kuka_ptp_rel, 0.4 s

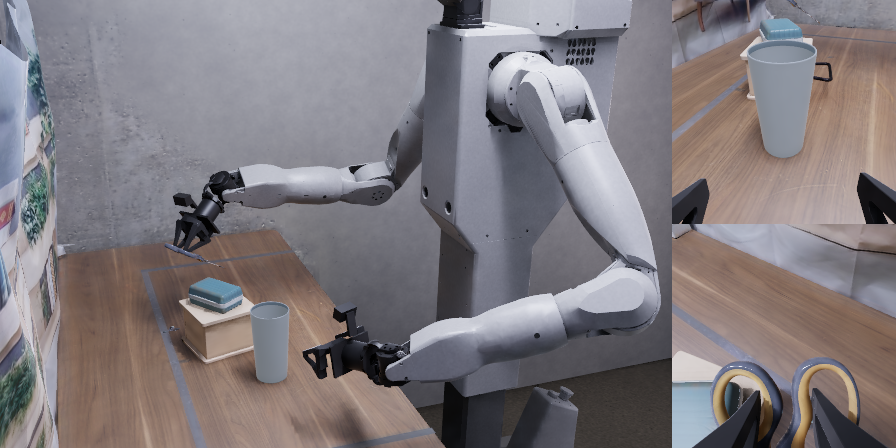R joints -13 -30 6 84 -11 -35 42, 694 -297 231, 65 52 -56, 59 -81 -6, 32. L joints -5 45 -25 -95 30 -10 42, 467 162 152, 39 -90 -22, -92 -39 0, 89. Torso joints -66. Base. Head 0 55. Camera 889 1486 936, -30 -89 -34, -95 32 0

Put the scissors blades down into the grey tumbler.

R: PTP_REL {A1 5.24, A2 3.94, A3 -5.85, A4 10.58, A5 -4.86, A6 9.69, A7 0.32}
R: GRIP(0.0)
L: GRIP(89.8)
